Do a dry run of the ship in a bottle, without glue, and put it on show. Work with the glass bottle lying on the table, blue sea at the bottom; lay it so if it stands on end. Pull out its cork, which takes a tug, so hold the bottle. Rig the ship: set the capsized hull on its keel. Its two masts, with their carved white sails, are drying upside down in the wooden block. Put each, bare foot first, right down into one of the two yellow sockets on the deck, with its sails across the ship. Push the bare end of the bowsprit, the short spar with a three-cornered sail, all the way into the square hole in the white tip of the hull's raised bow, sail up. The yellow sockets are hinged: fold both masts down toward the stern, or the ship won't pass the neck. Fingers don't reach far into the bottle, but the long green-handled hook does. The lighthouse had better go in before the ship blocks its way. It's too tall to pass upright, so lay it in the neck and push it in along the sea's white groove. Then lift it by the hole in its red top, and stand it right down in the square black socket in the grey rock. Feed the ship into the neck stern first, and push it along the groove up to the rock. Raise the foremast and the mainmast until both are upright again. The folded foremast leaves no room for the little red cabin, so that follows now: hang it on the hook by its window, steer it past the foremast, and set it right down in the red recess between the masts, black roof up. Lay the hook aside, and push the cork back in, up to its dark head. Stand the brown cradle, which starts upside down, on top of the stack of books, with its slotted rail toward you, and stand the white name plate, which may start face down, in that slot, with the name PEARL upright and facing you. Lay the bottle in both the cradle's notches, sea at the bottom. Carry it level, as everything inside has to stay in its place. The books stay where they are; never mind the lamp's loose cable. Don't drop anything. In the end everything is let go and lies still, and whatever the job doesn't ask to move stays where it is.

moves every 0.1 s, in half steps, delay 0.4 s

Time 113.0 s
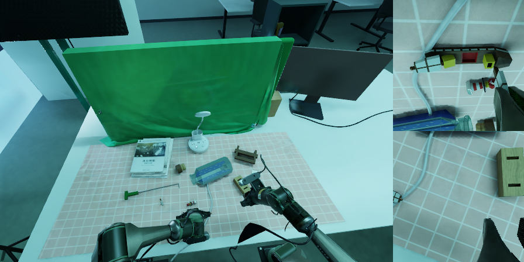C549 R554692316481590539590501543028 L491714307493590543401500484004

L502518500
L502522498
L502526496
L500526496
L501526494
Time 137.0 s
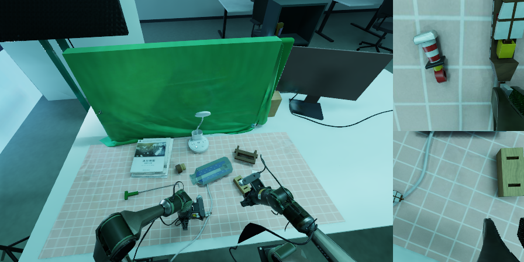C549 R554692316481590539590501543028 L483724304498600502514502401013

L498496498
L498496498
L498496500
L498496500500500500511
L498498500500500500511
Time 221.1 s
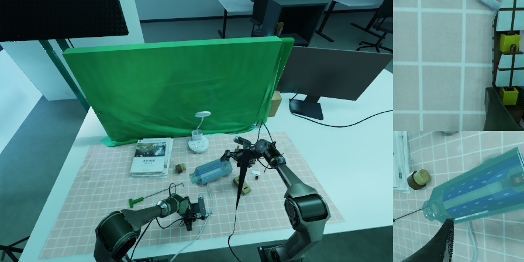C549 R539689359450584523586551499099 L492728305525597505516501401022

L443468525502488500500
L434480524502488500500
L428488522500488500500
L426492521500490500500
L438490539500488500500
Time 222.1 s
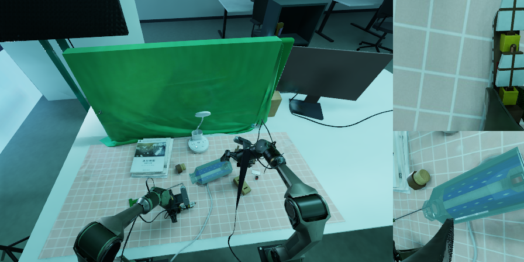C549 R539689359450584523586551499099 L473721313523597508530501405022

L491492553
L492494543500496498500
L491494537
L491496537500498498500
L491494535500498498500
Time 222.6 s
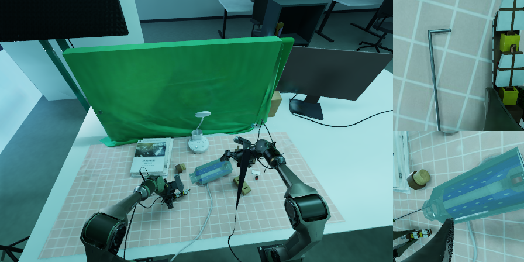C549 R539689359450584523586551499099 L467721328523597510538501408022

L493494530
L496494524500498498500
L498494522
L498494522
L498494522500498500500
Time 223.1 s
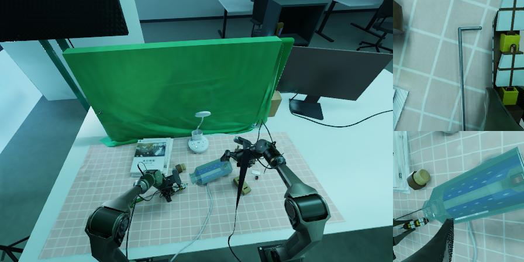C549 R539689359450584523586551499099 L464721335523597511541501409022

L498492518
L501492512
L501494508
L501494506
L499494506
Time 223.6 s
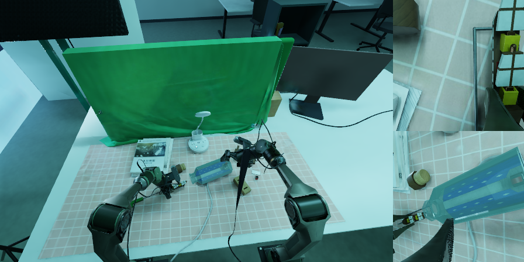C549 R539689359450584523586551499099 L463721338523597512542501409022

L499494506
L499494506
L500498502
hold
hold
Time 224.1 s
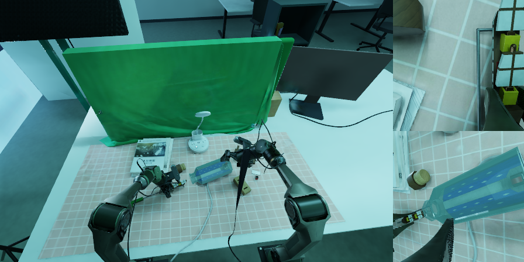C549 R539689359450584523586551499099 L463721339523597512542501409022

hold
L508500503500500500490
L516502505
L519502508502502500490
L524502506
L525500508
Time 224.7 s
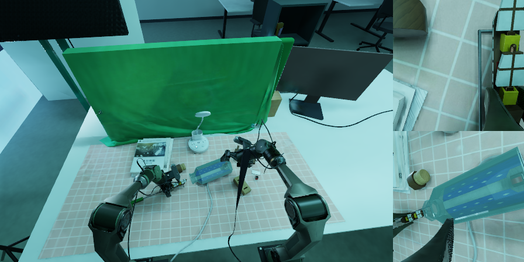C549 R539689359450584523586551499099 L463720340523597512542501409022

L527498509
L527496511
L529496511
L531496511
L531496509
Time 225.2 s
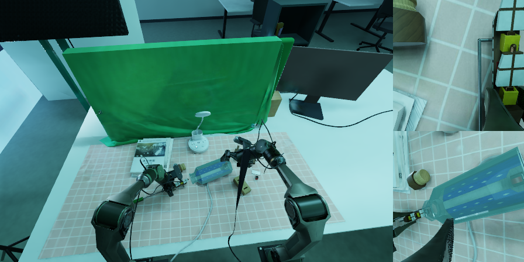C549 R539689359450584523586551499099 L466721341522597511542501409021

L533498509
L535498511
L535498511
L535498511
L535498511
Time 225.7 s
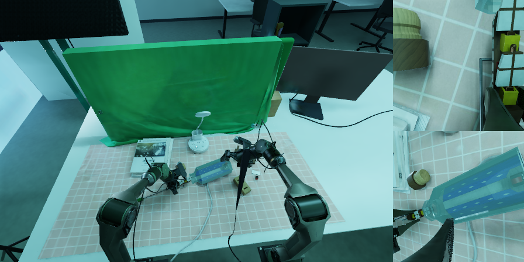C549 R539689359450584523586551499099 L471721343522597512542502409021

L537498511
L537498511
L537498509
L535498509
L535498509
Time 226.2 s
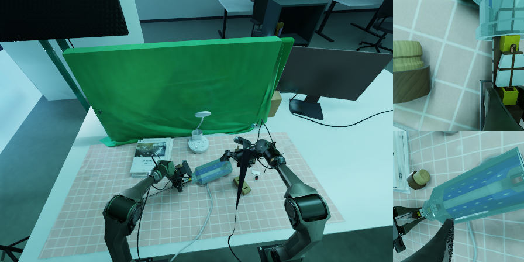C549 R539689359450584523586551499099 L477721346522597512542502409021

L529502509
L523504508502502498490
L516502503
L510500501
L510498501502500498514
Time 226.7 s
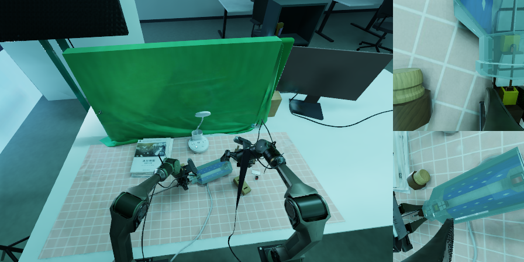C549 R539689359450584523586551499099 L483721348522597512542501409021

L508498501
L508498501502500498495
L508498501502502498487
L508498501502502498493
L506498501
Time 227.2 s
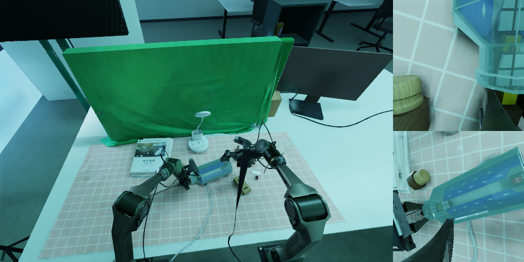C549 R539689359450584523586551499099 L484722349522597511542501409029

L506498501
L504498500
L502498500500500500506
L500500500500500500506
hold
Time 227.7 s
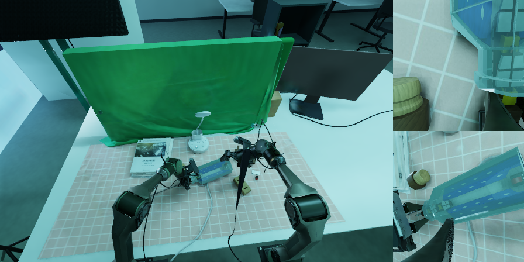C549 R539689359450584523586551499099 L485722349522597512542501409022

hold
hold
hold
L500500500500500500509
L500500500500500500509
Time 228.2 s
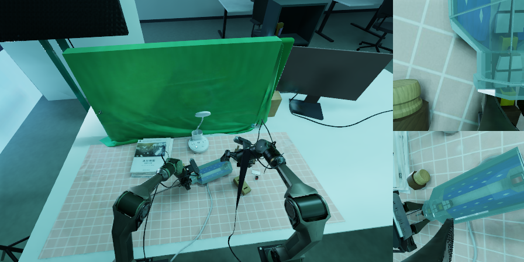C549 R539689359450584523586551499099 L485722349522597512541502409027

L500500500500500500505
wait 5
L492476497
L484454497
L459444486
L436446476
L442466477
L435492468
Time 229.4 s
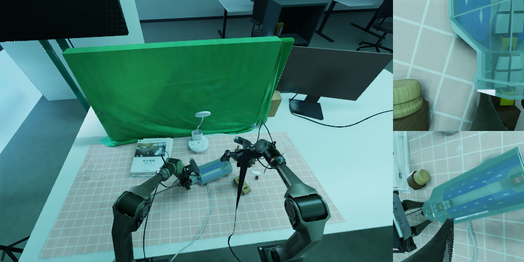C549 R539689359450584523586551499099 L485721349523597512541502409036

L427506463494500503500
L419510458494500501500
L413510462
L413510464
L417510466
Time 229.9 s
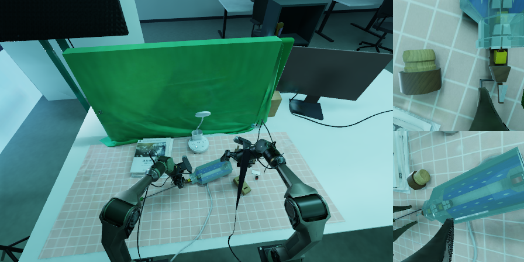C549 R539689359450584523586551499099 L476712346523596514542503409036

L417508464
L417508464498500502500
L417508464
L415510462
L415510460
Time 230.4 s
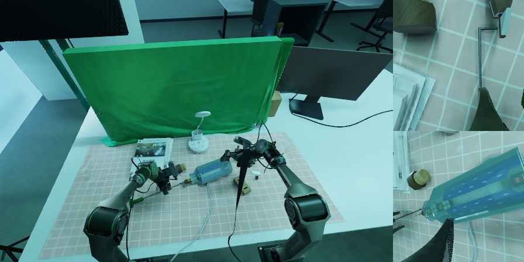C549 R539689359450584523586551499099 L459714339523597512542501409036

L419510460
L419510458
L419508458
L426508457496502502500
L451506465494502499500
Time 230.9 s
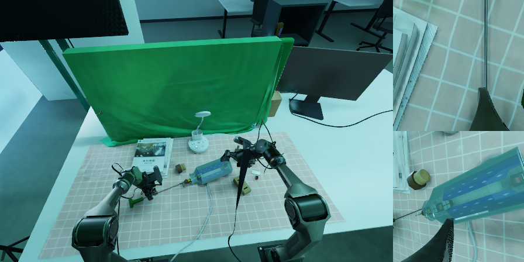C549 R539689359450584523586551499099 L441715334522597513543502410036

L461508466494502499505
L465508467492502497505
L467508467492502497500
L473506469494502497500
L480506472494502497500
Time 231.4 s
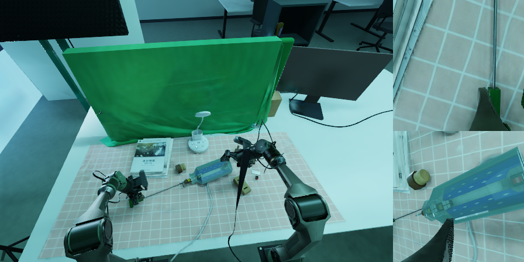C549 R539689359450584523586551499099 L426716330521597515543504410037

L484506474492502497500
L488506475492502497500
L488506477494502497500
L486506477494502497500
L488506477494500497500
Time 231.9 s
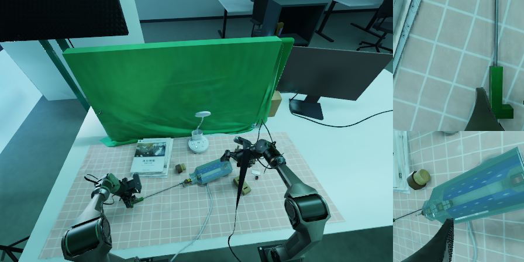C549 R539689359450584523586551499099 L419716327521597514543504410040

L496506480492500495500
L502506480492500495500
L504506480492502495500
L506506482492502495500
L505506484492502495500
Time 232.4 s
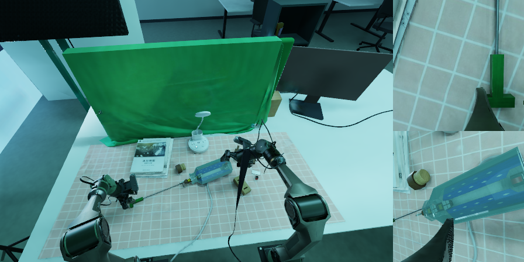C549 R539689359450584523586551499099 L416716326520597515543505410040

L505506484494500495500
L503506486
L503506490
L503504494
hold
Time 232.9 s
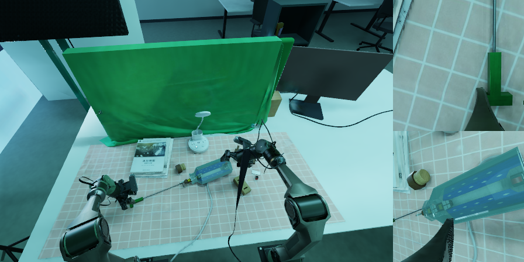C549 R539689359450584523586551499099 L416716325521597513542503409040

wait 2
L503516506502500502500
L505530514504500504500
L506542519504498504492
L508544521506498505492
L511544515502498502492
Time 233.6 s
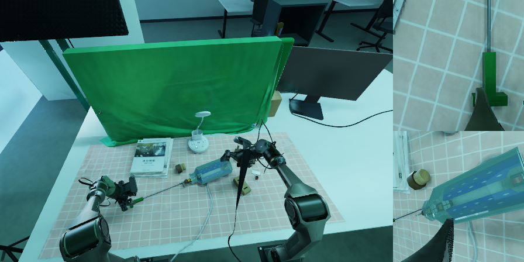C549 R539689359450584523586551499099 L416717323522597512542501409040

L513544509500500500495
L509530509500500500494
L505514509
L501504510
L499502508
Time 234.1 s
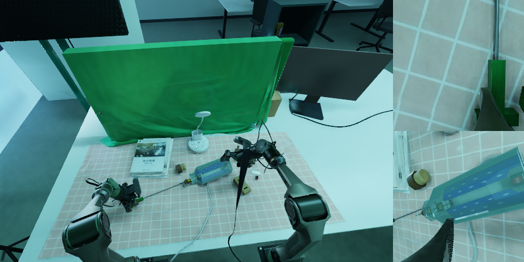C549 R539689359450584523586551499099 L418725324522597511543500410030

L499500508
L499500508
L499500508
L500500504
hold
hold
